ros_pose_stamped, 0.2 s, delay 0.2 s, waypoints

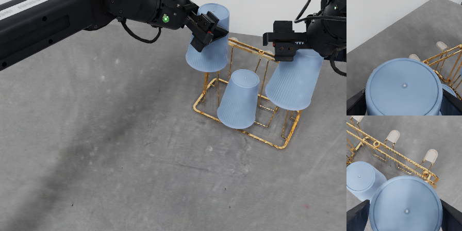R 465 -196 249, 54 11 -84, 20 -98 0, 63. L 521 -32 250, 57 -65 -51, -75 -66 0, 64. Camera -27 -81 622, 64 14 -76, 22 -98 0
right_pose: {position: {x: 0.4652, y: -0.1956, z: 0.2489}, orientation: {x: -0.953, y: -0.095, z: -0.285, w: 0.029}}
right_gripper: {position: 0.0628}
left_pose: {position: {x: 0.5206, y: -0.0320, z: 0.2498}, orientation: {x: 0.790, y: -0.358, z: 0.452, w: 0.207}}
left_gripper: {position: 0.0643}

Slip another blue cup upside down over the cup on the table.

right_pose: {position: {x: 0.4652, y: -0.1956, z: 0.2489}, orientation: {x: -0.953, y: -0.095, z: -0.286, w: 0.031}}
right_gripper: {position: 0.0478}
left_pose: {position: {x: 0.4667, y: -0.0243, z: 0.2499}, orientation: {x: 0.791, y: -0.360, z: 0.448, w: 0.210}}
left_gripper: {position: 0.0477}
